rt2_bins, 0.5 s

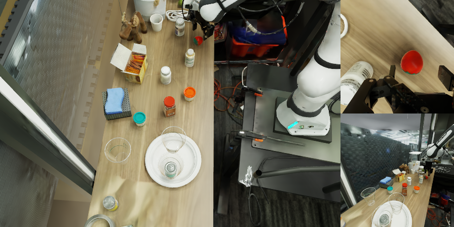R 469 -278 70, -1 1 -100, -77 64 1, 67. Camera 406 638 1105, 9 -42 -90, -98 -22 0

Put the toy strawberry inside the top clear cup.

0 128 128 115 128 128 128 51
